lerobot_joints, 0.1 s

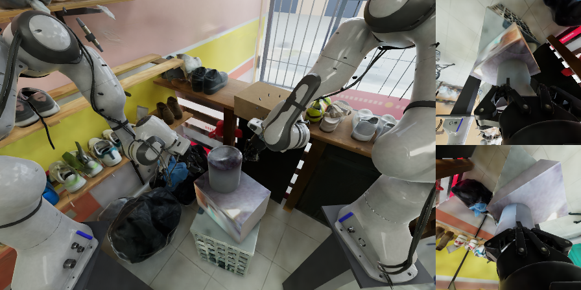R joints -7 40 37 -148 -3 195 -76, 359 -145 -41, 5 44 -90, -99 -10 -11, 0. L joints -3 48 -32 -140 17 201 45, 345 61 -53, 5 -54 -84, 100 8 1, 61. Camera -235 0 624, 73 -3 -69, -6 -100 -2
{"right_j1.pos": -7.4, "right_j2.pos": 39.6, "right_j3.pos": 37.3, "right_j4.pos": -148.3, "right_j5.pos": -2.6, "right_j6.pos": 194.6, "right_j7.pos": -75.6, "right_grip.pos": 0, "left_j1.pos": -3.0, "left_j2.pos": 47.7, "left_j3.pos": -32.2, "left_j4.pos": -140.3, "left_j5.pos": 16.7, "left_j6.pos": 200.7, "left_j7.pos": 45.2, "left_grip.pos": 68}

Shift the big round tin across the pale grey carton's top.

{"right_j1.pos": -11.5, "right_j2.pos": 38.5, "right_j3.pos": 38.2, "right_j4.pos": -151.1, "right_j5.pos": -4.4, "right_j6.pos": 195.1, "right_j7.pos": -76.2, "right_grip.pos": 0, "left_j1.pos": -3.0, "left_j2.pos": 47.7, "left_j3.pos": -32.2, "left_j4.pos": -140.3, "left_j5.pos": 16.7, "left_j6.pos": 200.7, "left_j7.pos": 45.2, "left_grip.pos": 69}
